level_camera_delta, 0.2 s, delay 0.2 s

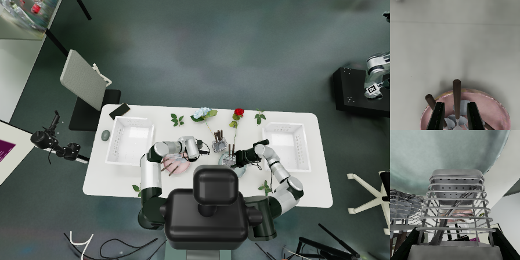R 260 1293 254, -66 75 -9, -15 -25 -96, 78. L -17 1338 301, 3 100 0, -2 0 -100, 26. Camera 1434, 0 94 35, 100 0 0

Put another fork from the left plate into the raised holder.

R500500500500500500459 L500545499499498500501
